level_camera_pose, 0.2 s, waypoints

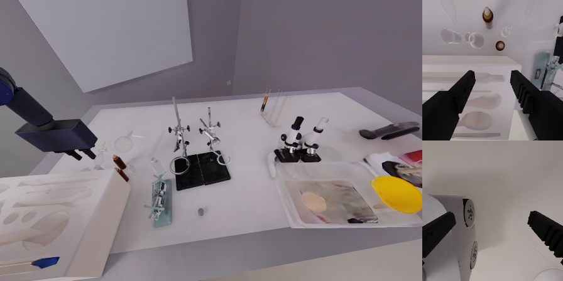R 423 953 -73, 0 98 19, 100 0 0, 82. L -458 382 309, -1 100 6, 99 0 10, 41. Base. Camera 624, -1 71 71, 100 1 0
R606738232500598519600500500082 L386596327499600506599500510041 B500500500

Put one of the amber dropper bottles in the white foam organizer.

L388606333500600501600500510040 B500500499
